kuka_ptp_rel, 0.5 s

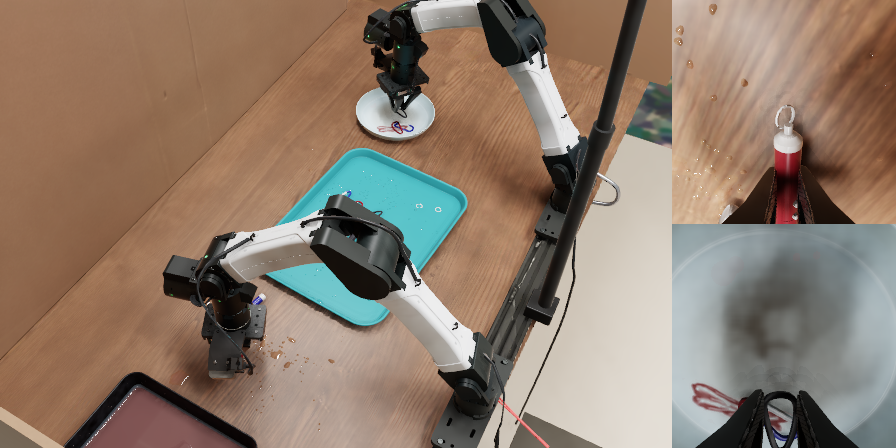R joints -14 129 101 -60 -1 21, 430 -354 40, 4 -1 -100, -56 -83 -1, 19. L joints 14 127 93 -56 0 -103, 400 346 14, -2 0 -100, 90 45 -2, 12. Camera -74 849 1120, 32 -57 -76, -87 -49 0

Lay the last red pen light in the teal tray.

R: PTP_REL {A1 6.52, A2 -8.23, A3 -7.48, A4 0.99, A5 0.50, A6 -10.10}
R: GRIP(12.6)
L: GRIP(6.4)
